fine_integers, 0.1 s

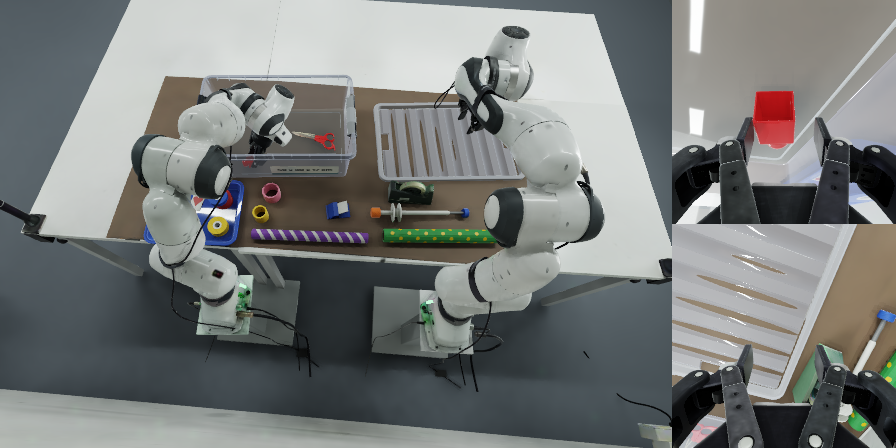R 556 -397 248, 0 1 -100, -91 -41 0, 59. L 490 365 37, -22 45 -86, -91 -41 2, 53. Camera -240 -4 1171, 39 2 -92, 7 -100 1
55575,-39701,24785,-26306,17080,85,5922,49048,36504,3728,-23469,15246,6479,5345

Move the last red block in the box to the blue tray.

55576,-39705,24789,-26303,17077,87,5893,49699,37067,2560,-23315,15231,6287,5406
